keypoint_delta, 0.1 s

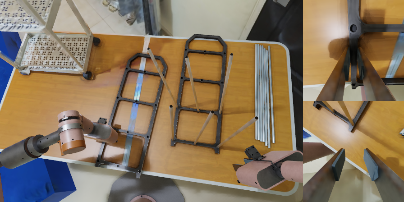R 205 703 38, -28 95 12, 89 21 40, 34. L -258 782 145, 0 100 0, 97 0 -24, 12. Camera 797, -10 93 34, 99 10 0

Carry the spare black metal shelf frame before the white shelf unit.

R434497462532514492531504472 L480500483488500502511500497
